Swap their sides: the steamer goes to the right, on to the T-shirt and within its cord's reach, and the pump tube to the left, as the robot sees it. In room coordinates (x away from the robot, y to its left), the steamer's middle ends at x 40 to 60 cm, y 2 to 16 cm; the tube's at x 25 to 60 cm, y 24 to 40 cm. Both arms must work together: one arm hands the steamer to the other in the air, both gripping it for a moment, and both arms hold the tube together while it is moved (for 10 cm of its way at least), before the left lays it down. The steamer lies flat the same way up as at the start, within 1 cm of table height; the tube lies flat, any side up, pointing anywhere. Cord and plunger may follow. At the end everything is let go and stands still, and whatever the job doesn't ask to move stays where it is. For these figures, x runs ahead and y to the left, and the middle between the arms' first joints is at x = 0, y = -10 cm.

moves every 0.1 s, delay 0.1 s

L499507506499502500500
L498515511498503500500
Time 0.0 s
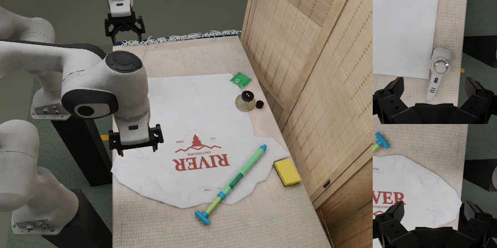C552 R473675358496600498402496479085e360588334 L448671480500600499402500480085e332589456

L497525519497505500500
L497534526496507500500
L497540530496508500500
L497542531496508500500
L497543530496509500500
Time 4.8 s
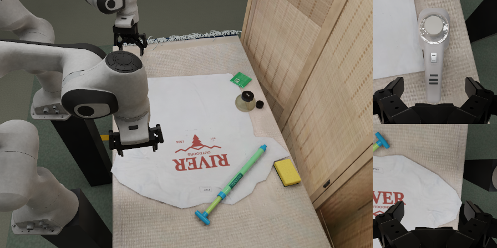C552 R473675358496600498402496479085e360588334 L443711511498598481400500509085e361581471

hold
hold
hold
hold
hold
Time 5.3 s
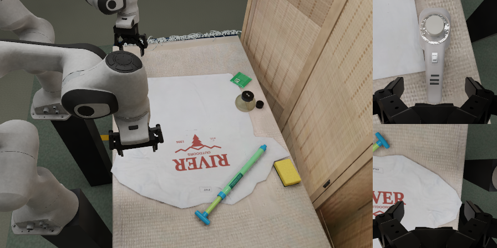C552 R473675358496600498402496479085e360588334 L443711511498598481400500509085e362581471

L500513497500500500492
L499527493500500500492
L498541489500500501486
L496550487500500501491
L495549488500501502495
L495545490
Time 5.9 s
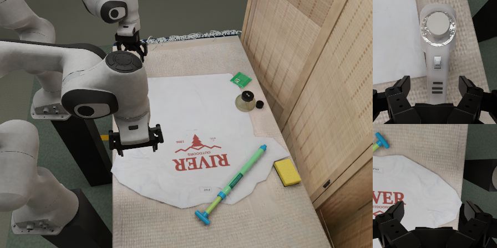C552 R473675358496600498402496479085e360588334 L444721508499598481400501508068e370581473

R501503510502500500500 L495534494
R503505520504500501500 L496526496
R504509534506500501500 L497517497
R505512545508500502500 L498510497
R507515550509501502500 L498506497500500500460
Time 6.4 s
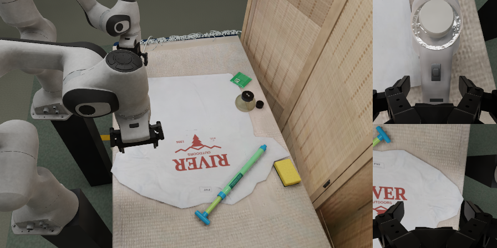C552 R473675363497600502402497478085e361588334 L443732506498598481400499509069e383582474

R507517552509501503500 L499504497500500499460
R508517552509502503500 L499502497500500499460
R508516552509502503500 L499502497500500500460
R509515552509502503500 L498501496500500500460
R509515552509502503500 L498501496500500500461
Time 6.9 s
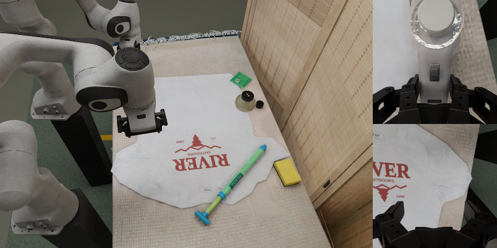C552 R475680380495599513403498477085e369585334 L443733507498598481400500509039e384583474

R509515552509502503500 L498501496500500500461
R509515552509502503500 L498501496500500500461
R509515552509502503500 L498501496
R509516552509501504500 L498501496
R509516553509501504500 L498492496
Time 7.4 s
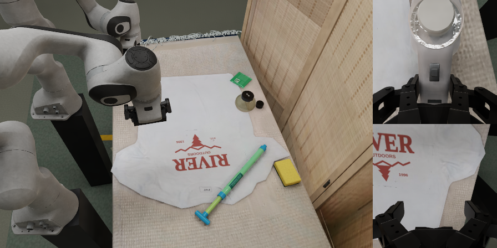C552 R477684398494597525403499478085e379582336 L443733507498598481400500509039e384582474

R510516553509501503500 L498482496
R510517552509500503500 L501468495
R510517551509500502500 L503453494
R509514538506499502500 L502456493498498499490
R509514538507499502500 L508453491498495499490
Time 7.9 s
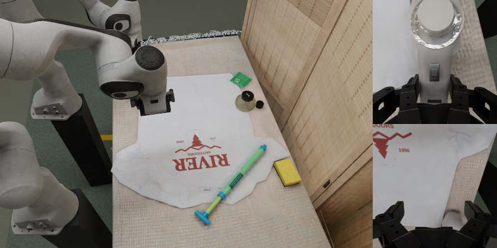C552 R478689415491593535402499479085e389580340 L444729507497598483401499510039e380582474

R509514541508499502500 L513455488498493500490
R510515547509499502500 L522460484499492501490
R510517551509499501500 L529465482499491501490
R510518553509499501500 L534472480500490502490
R510518553509499501500 L536478478499489502490
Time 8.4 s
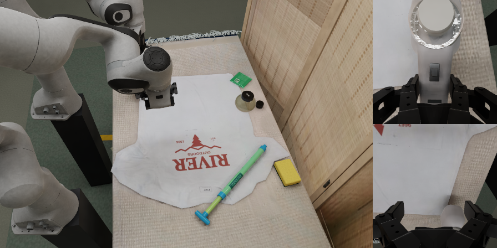C552 R480692430490589544402499480085e398580346 L452718504501598482400502502039e372581472

R510519553509499502500 L539482477498488502490
R511518551509499502500 L539485478498488502490
R510515539507499501500 L529488483498490503490
R510515535506499500500 L526489485498491503490
R509513532506499500500 L524488486498492502490
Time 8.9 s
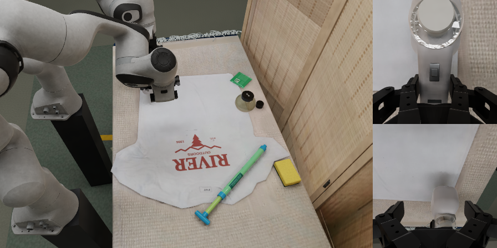C552 R481696446488584552402499479085e408582354 L465715498503598483400502491039e377581471

R508512530506499500500 L523487486498492502490
R507511527505499500500 L520487486498493502490
R507510524504500500500 L518487487498494502490
R506510521504500500500 L515487487498495501490
R505509519503500500500 L513487488498495501490
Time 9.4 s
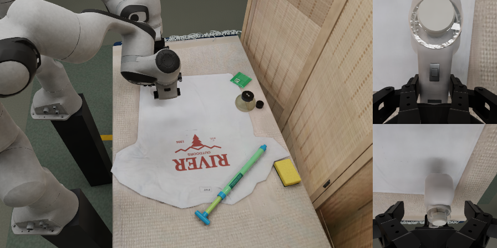C552 R483698454487581557402499479085e413584359 L472714496504598483401501484039e382582471

R505509517503500499500 L511487489498495501490
R505508516503500499500 L511487489498495501490
R504508516503500499500 L511487490498496501490
R504508515 L511487490498496501490
R503508512 L508487491498497501490
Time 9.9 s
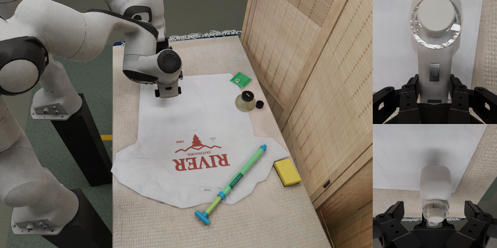C552 R483699458487580559402499479085e415585361 L475714494504598483402501481039e384582470

R503507509 L506487491498497501490
R503506507 L504487492498497501490
R503506506 L503487492498497501490
R503505506 L502487492498498501490
R503506506 L502487492498498501490
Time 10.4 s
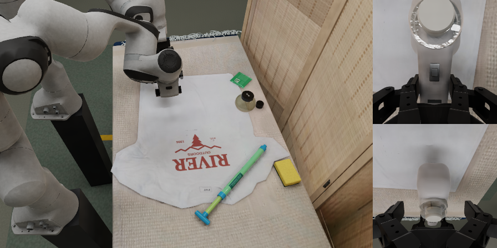C552 R484699459486580559402499479085e416586362 L477714494505598483402501480039e385582470

R502506505 L502487492498498501490
R502506505 L502488492498498501490
R502506505 L502487492498498501490
R502506505 L502487492498498501490
R502506505 L502487492498498501490
R502506505 L502487492498498501490
R502504504 L502487492498498501490
R501502503 L502488494
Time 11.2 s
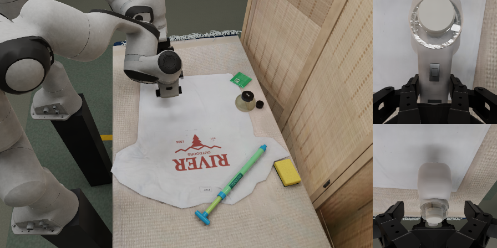C552 R484701460487579560402500479085e417586362 L477714493504598483402501480039e385582470

L500490496
L498493499
L497495500
L496496501
L496496501
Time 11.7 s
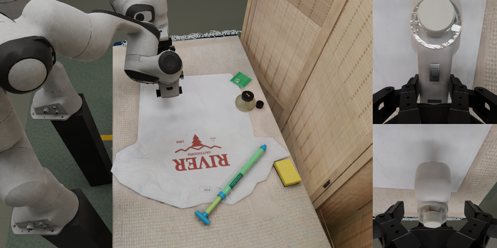C552 R484701461487579560402500479085e417587363 L478712492504598482402500479039e385582470

L497496501
L497496501
L497496501
L497496501
L497496501
L497497501
L497498501
L497499500
L497500500
L498501500
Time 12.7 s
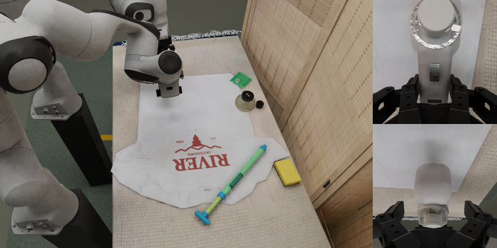C552 R484701461487579560402500479085e418587363 L478711492504598482402500478039e384582470

L498501500
L498501500
L498501500
L498501500
L498501500
L498501500
L498501500
R498509505 L498501500
R496519511500501500500 L498501500
R495528518
R495535523
R497535524
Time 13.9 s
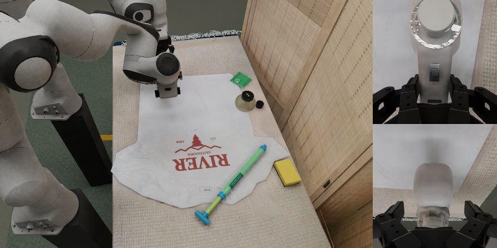C552 R483705463488579560402500480085e419588365 L477711492504598481402500478039e384582470

R499532524
R502526520
R503520517
R504513512
R504507509
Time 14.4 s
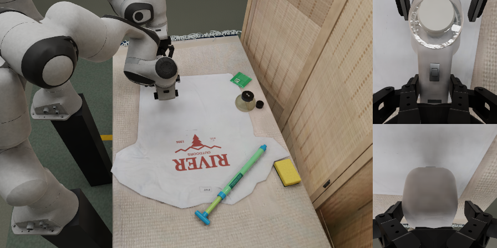C552 R481715470487579559402500479085e425592372 L477711492504598481402500478039e383582470

R504503506501500500460
R503501504501500500460
R502501503501500500460
R500502503501499501460
R500502503501500501460
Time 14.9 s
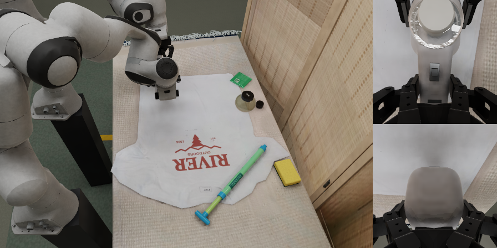C552 R481716471488579560402500480072e426593373 L477711492504598481402500478039e383582470

R500502503500499501460
R500502503
R500502503
R500502503
R500502503
R500502502
R500502502
R500502502 L501499499500500500531
R499502502 L501498499500500500531
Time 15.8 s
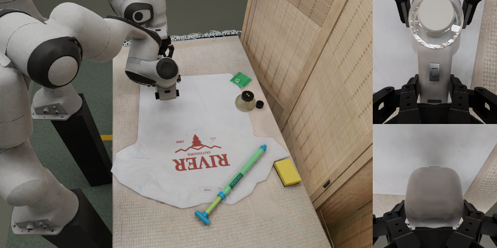C552 R482716471488579560402501480072e426594373 L477711492504598482402500478039e383582470

R500507499 L500491501500500500531
R501510497 L498487503500500501524
R505515494 L495479507500500502515
R508519492 L492473509499499504507
R511522490503501499490 L491472510499499504500
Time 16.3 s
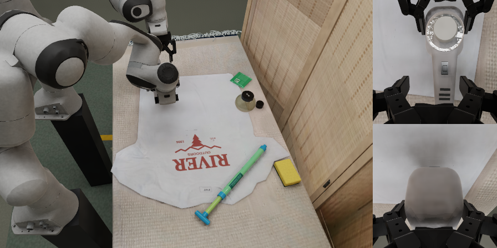C552 R480723470485580558402498478072e429596375 L479704492508598482402504480070e379581470

R512521490503501498490 L490477510499498505500
R511515493503501498490 L489486509499498505500
R510510496503501498490 L490497507499498505500
R509505500503501498490 L490504506499498506500
R509502501503501498490 L491509505500498506500
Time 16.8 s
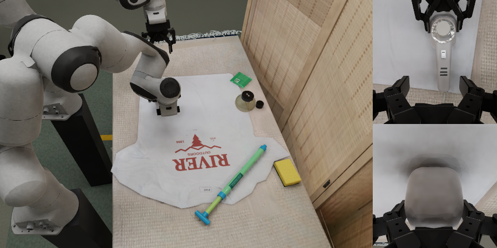C552 R481735465485580558403498477072e434601378 L479694494509598482402505480070e372580470

R508500501503501498490 L491510505500498506500
R508496501503501499490 L492510505500499506500
R508498501 L492510504499499506500
R507501501 L492510504499499506500
R507503500 L493510504499499505500
